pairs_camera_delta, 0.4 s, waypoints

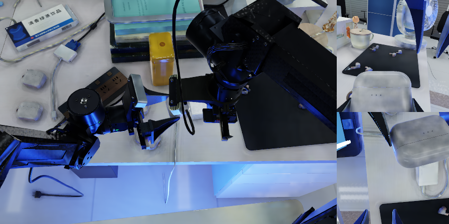R 88 3 577, -10 44 89, -2 -90 44, 24. L 6 -9 631, 97 -19 17, 25 80 -54, 59. Camera 688, 3 -44 -90

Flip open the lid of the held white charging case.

R: position x=-33 y=-5 z=+7 rotation rx=+0.0 ry=+0.1 rz=+0.1 grip=-1 | L: position x=+30 y=+31 z=+2 rotation rx=+7.8 ry=+12.2 rz=+8.0 grip=-40
